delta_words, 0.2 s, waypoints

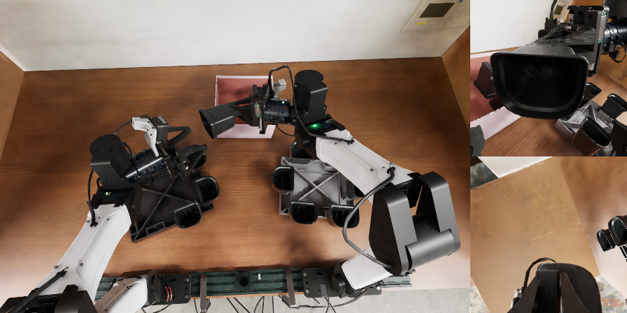R -7 546 348, -96 19 22, 10 93 -36, 12. L -104 552 266, 81 15 56, 57 -38 -73, 89. Camera 794, -1 93 37, 100 1 0

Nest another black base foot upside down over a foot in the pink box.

R right 13 up 17 away 31 tipaway 11 cw 8 tipright 13 close 12 L left 40 down 36 near 30 tipnear 16 ccw 13 tipright 1 close 13
